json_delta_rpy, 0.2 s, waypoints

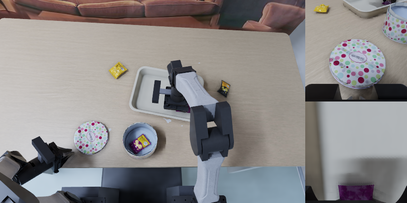R 396 -200 15, 0 -3 -100, 99 -13 0, 50. L 195 273 17, 60 -63 -49, -72 -70 1, 12. Camera 51 -35 838, 41 -2 -91, -1 -100 2

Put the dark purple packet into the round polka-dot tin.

{"right": {"position": {"x": 1.0, "y": 2.9, "z": 28.2}, "rotation": {"roll": 1.0, "pitch": 1.1, "yaw": 0.5}, "grip": 0.44}, "left": {"position": {"x": -0.2, "y": -0.1, "z": -0.1}, "rotation": {"roll": 0.0, "pitch": 0.1, "yaw": 0.0}}}
